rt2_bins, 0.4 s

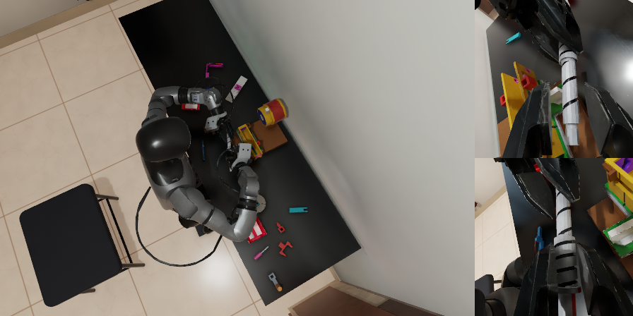R 214 6 132, -2 84 -54, 83 -29 -48, 18. L 228 51 142, -2 -85 -52, -79 34 -51, 28. Camera 87 -322 1257, 12 25 -96, 90 -44 0

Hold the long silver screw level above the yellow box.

0 128 128 128 128 128 128 255 128 122 124 128 128 128 169
